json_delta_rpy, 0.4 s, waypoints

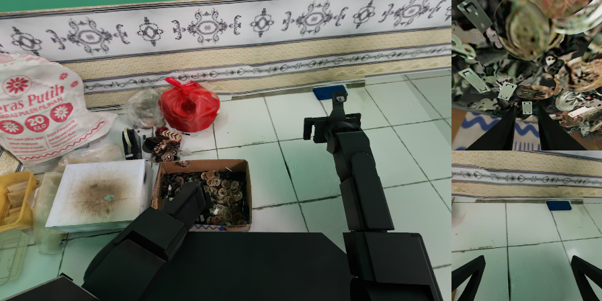R 611 -277 352, 85 -10 -52, -1 -99 17, 99. L 392 116 45, -24 -8 -97, 31 -95 0, 25. Base. Camera 218 25 835, 50 0 -86, 1 -100 1

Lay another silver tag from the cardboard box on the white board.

{"right": {"position": {"x": -0.1, "y": 0.0, "z": -0.2}}, "left": {"position": {"x": -1.0, "y": -1.5, "z": -7.1}, "rotation": {"roll": -0.1, "pitch": -0.1, "yaw": 0.1}}}
